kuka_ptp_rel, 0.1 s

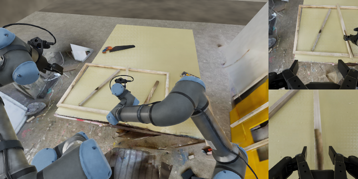R joints -29 -136 -85 -27 60 51, 608 158 41, 60 4 -80, 7 -100 0, 52. L joints -44 -53 -111 -85 70 41, 372 458 428, 49 0 -87, 0 -100 0, 87. Camera -177 -31 935, 68 8 -72, 12 -99 0

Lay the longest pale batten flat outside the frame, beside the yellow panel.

R: PTP_REL {A1 0.03, A2 -0.38, A3 -0.07, A4 0.43, A5 -0.01, A6 0.04}
R: GRIP(52.2)
